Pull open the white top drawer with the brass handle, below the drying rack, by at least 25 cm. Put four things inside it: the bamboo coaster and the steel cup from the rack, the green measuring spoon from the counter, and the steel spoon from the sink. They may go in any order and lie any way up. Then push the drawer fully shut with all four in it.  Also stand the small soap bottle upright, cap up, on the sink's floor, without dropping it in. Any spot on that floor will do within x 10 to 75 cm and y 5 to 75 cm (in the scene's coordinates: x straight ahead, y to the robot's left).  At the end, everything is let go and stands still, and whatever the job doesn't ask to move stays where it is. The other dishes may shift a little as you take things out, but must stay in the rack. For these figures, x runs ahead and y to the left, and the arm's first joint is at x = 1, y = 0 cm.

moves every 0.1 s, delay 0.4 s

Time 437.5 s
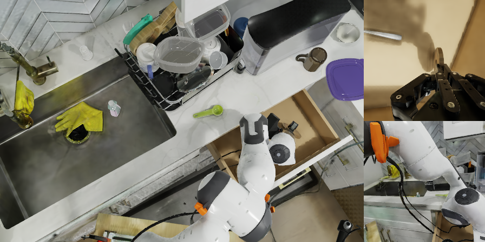C576 R610899343533585541553448567009e536772261

R500501505
R500502503
hold
hold
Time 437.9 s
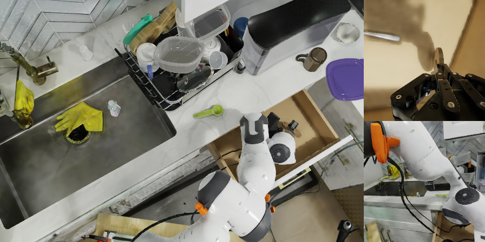C576 R610899344532585542552447567009e536772261

hold
hold
hold
hold
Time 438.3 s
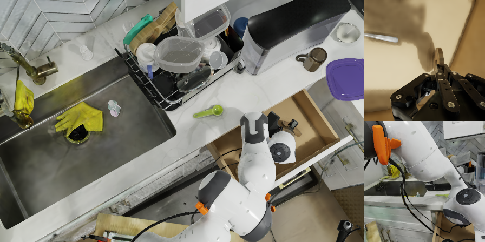C576 R610899345532585542552447567009e536773261

hold
hold
R498501497500500501540
R497502496500500501540
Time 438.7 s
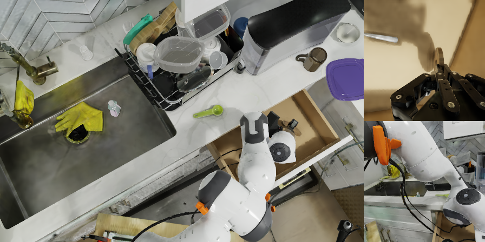C576 R610899345532585542551447568009e536773261

R496503495500500501540
R495504494499500500540
R494487494498497500533
R493470494497494500524
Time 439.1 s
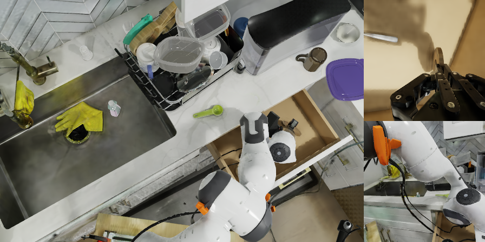C576 R611899345532585542551447568014e536773261

R492445493495490501516
R491425490494488501507
R488412487493486501500
R483408484493486502500
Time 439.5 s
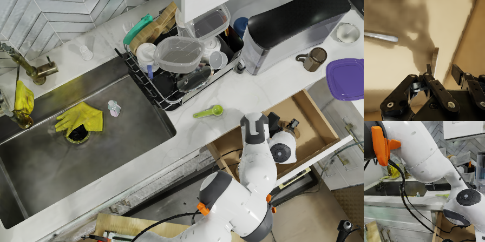C576 R611899345532585543551447568048e536772260

R472413482492485503500
R462420482491485503500
R445434485490483503500
R431446488490482503500
